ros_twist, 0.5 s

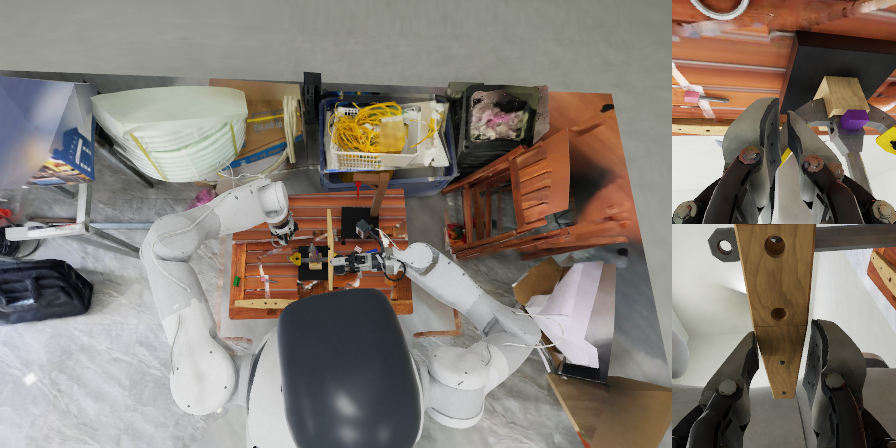R 297 14 231, -6 100 -7, -1 -7 -100, 31. L 401 169 118, -20 -14 -97, 27 -96 8, 3. Camera 73 3 1325, 30 1 -95, 4 -100 0

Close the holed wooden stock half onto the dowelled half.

right_twist: {linear: {x: -0.002, y: 0.027, z: 0.000}, angular: {x: 0.13, y: -0.02, z: 0.03}}
right_gripper: {position: 0.013}
left_twist: {linear: {x: -0.001, y: 0.001, z: 0.000}, angular: {x: 0.00, y: 0.00, z: 0.00}}
left_gripper: {position: 0.003}
